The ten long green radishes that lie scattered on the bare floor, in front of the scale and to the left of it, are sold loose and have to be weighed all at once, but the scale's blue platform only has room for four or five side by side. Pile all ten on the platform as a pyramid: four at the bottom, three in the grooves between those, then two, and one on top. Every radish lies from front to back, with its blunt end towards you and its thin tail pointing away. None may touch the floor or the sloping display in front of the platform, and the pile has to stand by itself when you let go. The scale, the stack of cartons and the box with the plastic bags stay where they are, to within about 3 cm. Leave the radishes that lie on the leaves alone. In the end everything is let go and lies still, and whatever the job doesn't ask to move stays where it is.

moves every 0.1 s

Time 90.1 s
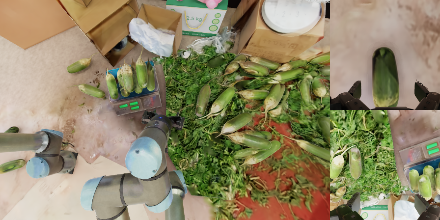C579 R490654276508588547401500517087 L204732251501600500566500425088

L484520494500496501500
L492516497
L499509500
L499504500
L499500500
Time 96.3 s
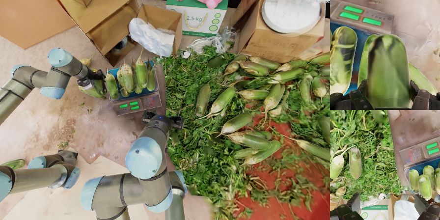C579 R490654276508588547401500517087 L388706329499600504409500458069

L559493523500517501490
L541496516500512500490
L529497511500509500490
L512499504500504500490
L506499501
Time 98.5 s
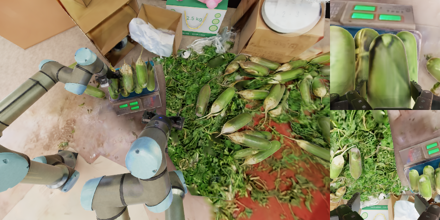C579 R490654276508588547401500517087 L403718335499600504404500472075

hold
hold
L500494500
L500489500
L496476500500498500500
L493469499500497500500
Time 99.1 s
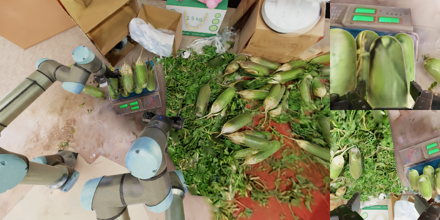C579 R490654276508588547401500517087 L402713335499600504404500471075

L478467496500491500500
L466473493500486499500
L446485488499477499513
L437494485499473498513
L432509486499470499512
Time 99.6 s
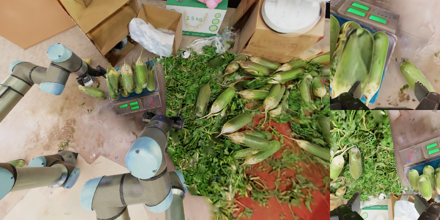C579 R490654276508588547401500517087 L382705330499600502417500444088

L436517490499471499500
L442533497499470499500
L445541501499470499500
L452551504499472499500
L457553505499475499500
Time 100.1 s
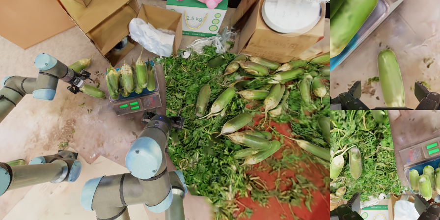C579 R490654276508588547401500517087 L357721328500600501450500413088

L469550504499481500500
L478544503499487500500
L490531502499494500500
L495522501
L499510500
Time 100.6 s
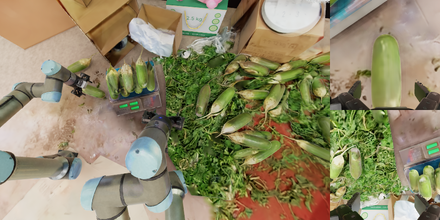C579 R490654276508588547401500517087 L350736329500600500464500407088

L499505500
hold
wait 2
L499506501
L498511502
L497522502500498500500
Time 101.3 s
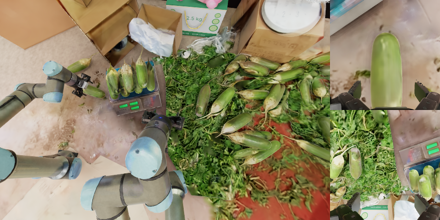C579 R490654276508588547401500517087 L349739330500600500464500407088

L497530503
L497533502
L498530501
L499521499
L500515499
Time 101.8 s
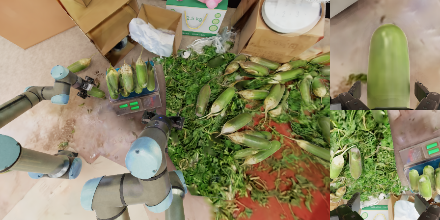C579 R490654276508588547401500517087 L349751330500600500465500406088

L500506499
L500502500
L500499500500500500460
L500499500500500500460
L500499500500500500460
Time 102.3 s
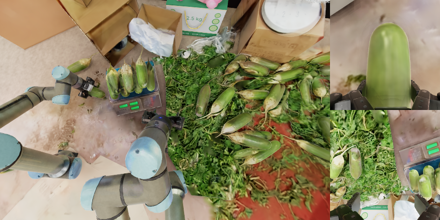C579 R490654276508588547401500517087 L349753330500600500465500406070

L500499500500500500477
L500499500500500500477
L500499501501500500477
hold
hold
hold
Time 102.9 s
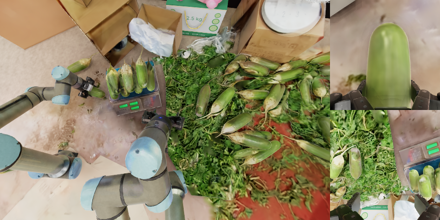C579 R490654276508588547401500517087 L349752330500600500465500406070

hold
L500494499
L500488499
L500472500
L501461501
L508449498500503500490
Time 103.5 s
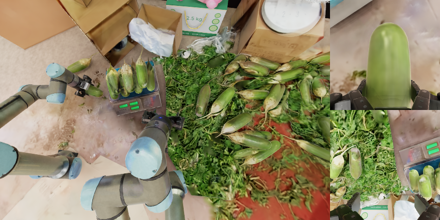C579 R490654276508588547401500517087 L349742330500600500465500406070

L516445494500505500490
L531444488501511500490
L540445484501514500490
L550448479501518500490
L553448478501519500490
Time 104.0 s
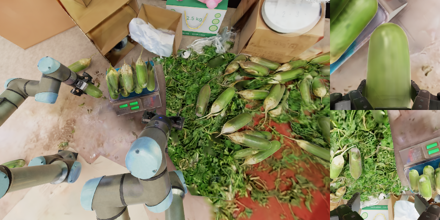C579 R490654276508588547401500517087 L365718323500600500448500415070

L556449477501520501490
L556448477501520501490
L557451482501519501490
L557455486501519500490
L558467503501520500490
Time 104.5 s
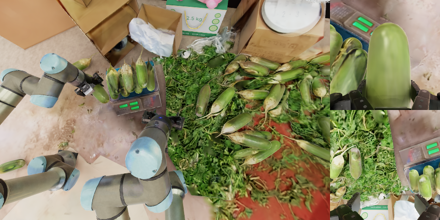C579 R490654276508588547401500517087 L391696315499600502424501435070

L558477515501520500490
L560490534501520501490
L561496543501519501490
L561501551500520501490
L561501550500520501490
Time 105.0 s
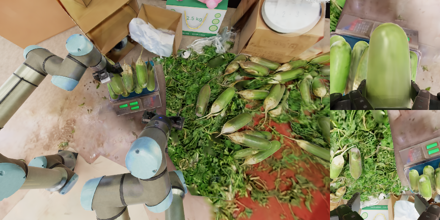C579 R490654276508588547401500517087 L418691332499600503408500462070

L555501545500518501490
L550501540501516501490
L534502529500511500490
L525502520500508500490
L510502508
